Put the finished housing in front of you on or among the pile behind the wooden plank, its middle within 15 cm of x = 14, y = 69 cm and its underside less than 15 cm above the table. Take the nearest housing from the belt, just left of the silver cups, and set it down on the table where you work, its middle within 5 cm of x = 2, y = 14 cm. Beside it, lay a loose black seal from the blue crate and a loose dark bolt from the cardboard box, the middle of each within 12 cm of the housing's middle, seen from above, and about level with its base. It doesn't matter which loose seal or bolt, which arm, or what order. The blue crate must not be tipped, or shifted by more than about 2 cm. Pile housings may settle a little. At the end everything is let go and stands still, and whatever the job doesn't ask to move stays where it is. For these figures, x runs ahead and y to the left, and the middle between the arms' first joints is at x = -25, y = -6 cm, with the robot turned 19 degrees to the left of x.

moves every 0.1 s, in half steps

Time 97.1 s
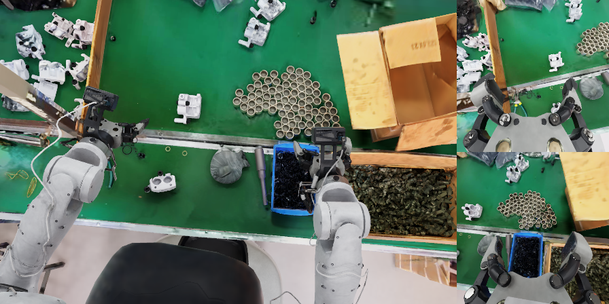C579 R560738302500558582600499501121e559732179 L437736321521561577596504471120e382717208

L509514482494514503460
L517528462489528506460
L518534454488532510460
L518534454488534510473
L519536452487536509485
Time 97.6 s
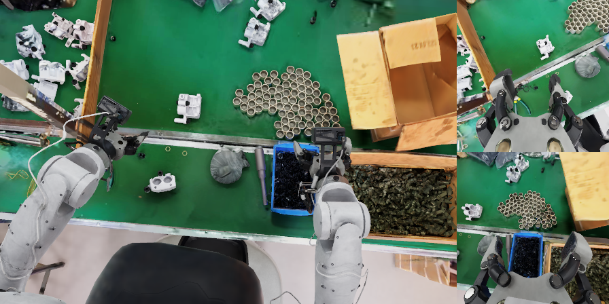C579 R560738302500558582600499501121e559732179 L443743311536569563584505446066e377713207

L515538452485536509494
L516536454486534511500
L516536456488534510500
L520534455487536509500
L518536454486536511500
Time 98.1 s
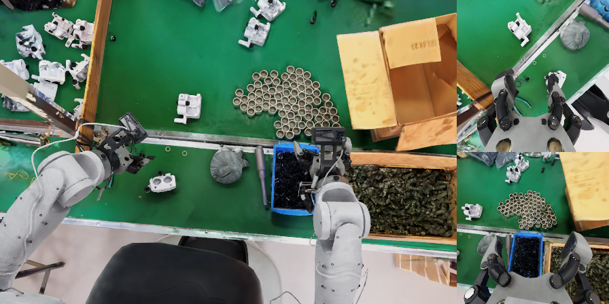C579 R560738302500558582600499501121e559732179 L448752299547579540562503422063e372708210

L518534456488534510500
L518534456487534509500
L519538452485534509500
L521540451488534510500
L522540455489528508500
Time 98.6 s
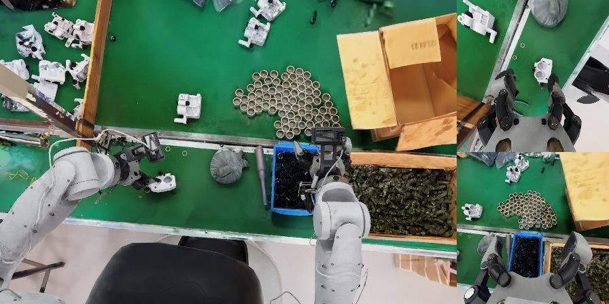C579 R560738302500558582600499501121e559732179 L453762286548586516535498406063e371707216

L517536462493520503500
L514530469494516503500
L509516482496508503500
L508514488498504500500
L506516489498504500500
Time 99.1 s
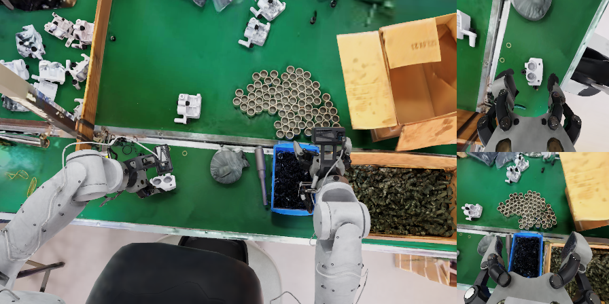C579 R560738302500558582600499501121e559732179 L456767281548588508526495404063e373708217

L507518484
L506514487
L506512487498502500500
L504512489
L504512489
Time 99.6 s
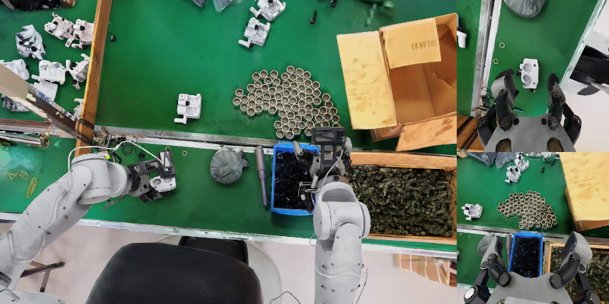C579 R560738302500558582600499501121e559732179 L457770278547588507524494403063e374709216

L504512489500502500500
L504508491
L503504495
hold
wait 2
L502522502498498500500
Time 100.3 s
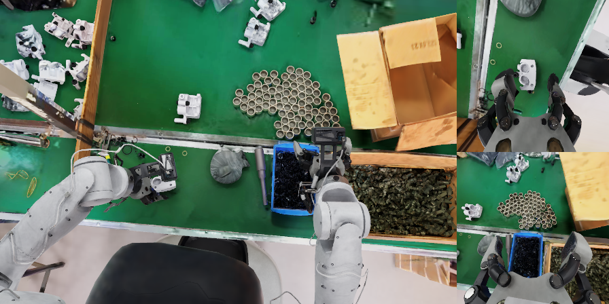C579 R560738302500558582600499501121e559732179 L457772277547588506524494403063e374710215

L505542505498494500500
L507546503
L506542501
L502526500500500500460
L500508498500500500460
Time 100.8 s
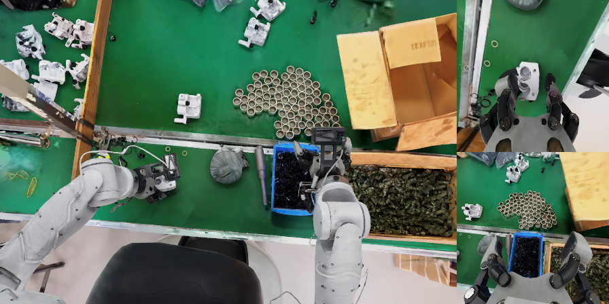C579 R560738302500558582600499501121e559732179 L458780278547588507526494404042e377712215

L500500500
L500500500500500500519
L499498504502500500526
L499500504502500500517
hold
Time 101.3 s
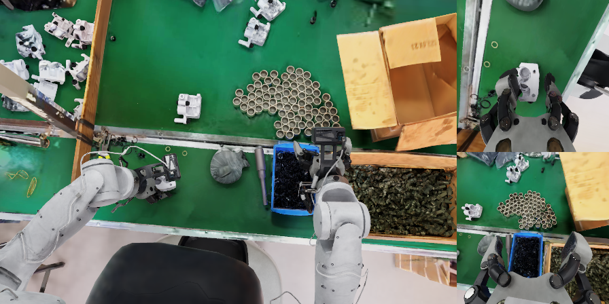C579 R560738302500558582600499501121e559732179 L459780278547588507526494403049e377713214

hold
hold
L498498500500500500488
L498496500500500500488
L500496500500500500460
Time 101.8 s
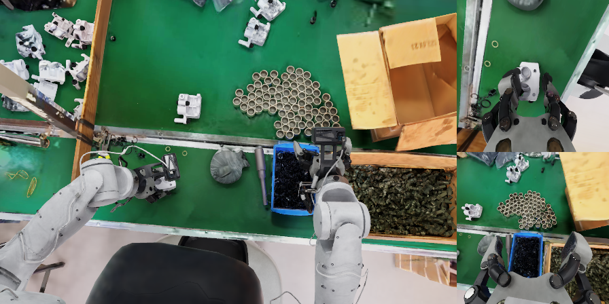C579 R560738302500558582600499501121e559732179 L458780278547588507526494404033e377712214

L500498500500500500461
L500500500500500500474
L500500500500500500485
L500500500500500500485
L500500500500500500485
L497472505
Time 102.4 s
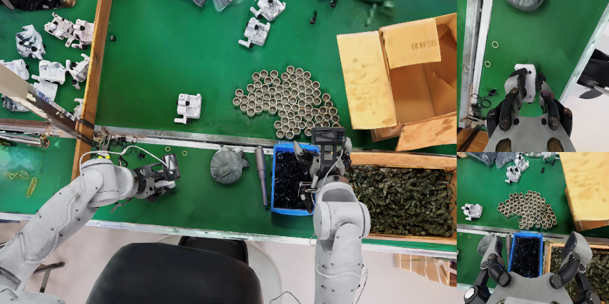C579 R560738302500558582600499501121e559732179 L458779277547588507526494404016e376712215

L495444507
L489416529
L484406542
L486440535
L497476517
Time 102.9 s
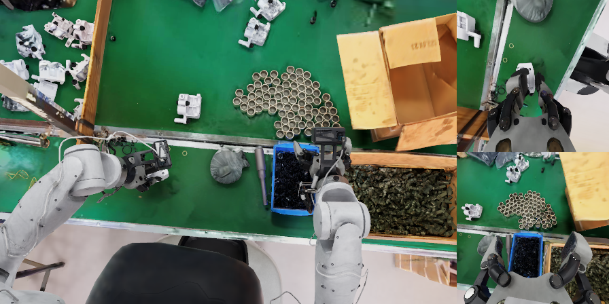C579 R560738302500558582600499501121e559732179 L455764283547588507526494404006e373708219

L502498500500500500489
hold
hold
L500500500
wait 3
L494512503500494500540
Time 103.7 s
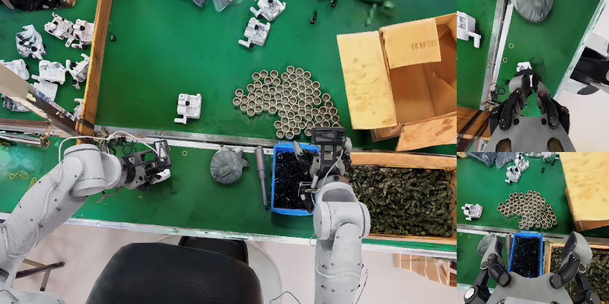C579 R560738302500558582600499501121e559732179 L455764283547588508526494404004e373708219

L491522506500488500540
L491522506498488500540
L496518503498490500522
L497514505500490500509
L496514503500492500500
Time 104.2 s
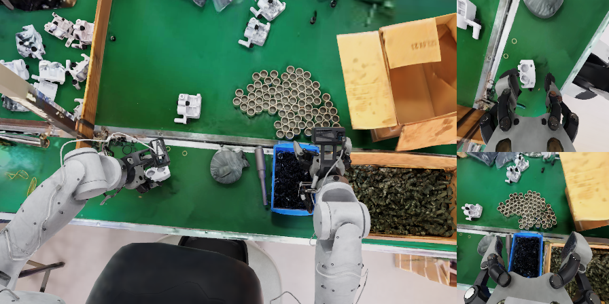C579 R560738302500558582600499501121e559732179 L453768284546588512535494406050e374709216

L495514505498492500500
L495514505498492500500
L496512503500492500500
L498508500500496500512
L500502500500500500512
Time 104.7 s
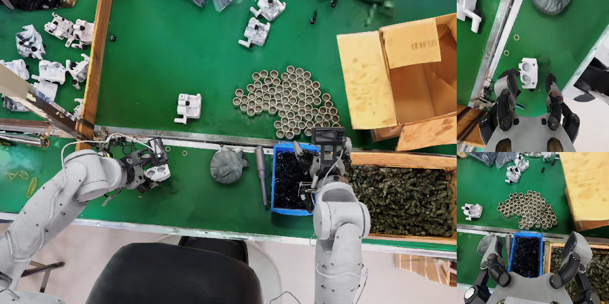C579 R560738302500558582600499501121e559732179 L452771285545588514540494408057e374710215

L502500502500500500508
hold
hold
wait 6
L502516500500498500500
L506528499500496500500
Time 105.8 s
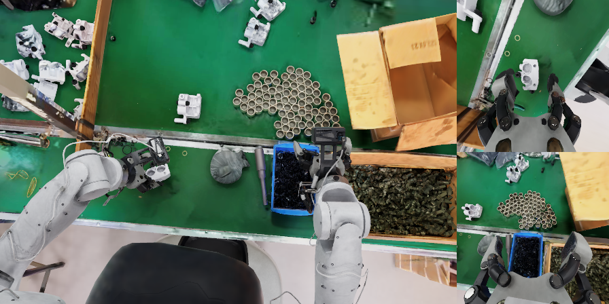C579 R560738302500558582600499501121e559732179 L453773286545588515541495409062e375711215

L507526495
L506522497498498498494
L502520500500498498494
L502518500
L504516497
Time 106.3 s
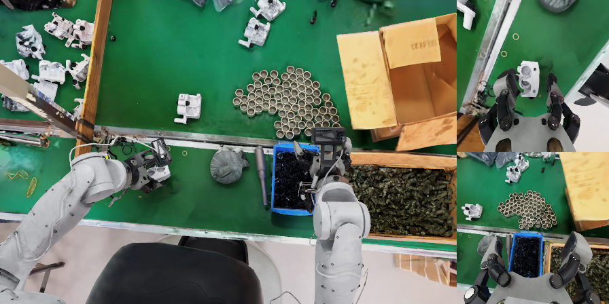C579 R560738302500558582600499501121e559732179 L453778285545588515542494410056e377712214

L504512497
L502508498500502500482
L502508500500502500482
L502508500500500500485
L502508500500500500493
